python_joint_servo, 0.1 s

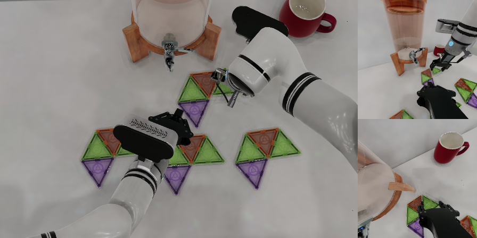R joints 72 105 -145 -35 69 57 74, 470 -134 35, 24 -4 -97, -50 -86 -9, 59. L joints -39 -109 159 87 19 -49 -84, 406 -11 78, 70 -38 -61, -48 -88 -1, 0. Camera 169 14 928, 26 -3 -97, -11 -99 0
right.servo_j([1.262, 1.840, -2.535, -0.604, 1.208, 0.992, 1.284])
right.gripper.move(0.059)
left.servo_j([-0.678, -1.895, 2.768, 1.517, 0.324, -0.861, -1.474])
left.gripper.move(0.000)

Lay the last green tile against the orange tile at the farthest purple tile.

right.servo_j([1.240, 1.849, -2.570, -0.644, 1.157, 0.963, 1.347])
right.gripper.move(0.053)
